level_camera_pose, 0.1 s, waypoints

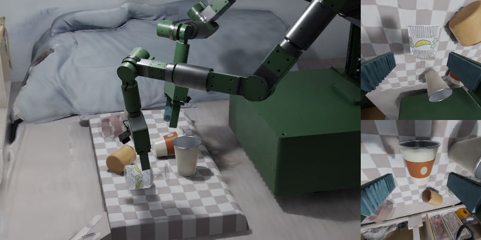R -32 796 1747, -16 96 -22, 22 -18 -96, 86. L -109 800 1509, 10 97 22, -25 -19 95, 86. Base. Camera 912, 0 41 91, 100 0 0
R492699687484596478522482404086 L473700627510597522475481595086 B500500500

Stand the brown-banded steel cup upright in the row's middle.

R492706687483596478522482404086
